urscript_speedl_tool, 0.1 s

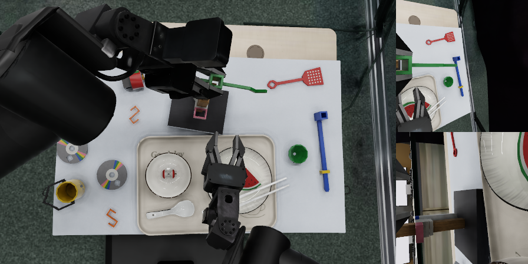R 120 711 21, 12 49 86, -99 -2 15, 41. L 66 512 112, 70 71 -10, -15 0 -99, 22. Camera 867, 8 100 6, 100 -8 0

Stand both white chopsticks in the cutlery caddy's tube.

speedl(in_tool([0.000, 0.000, 0.000, 0.00, 0.00, 0.00]), a=5) # right
rq_move(156) # right
speedl(in_tool([-0.023, -0.006, 0.027, -0.07, -0.05, -0.06]), a=5) # left
rq_move(255) # left
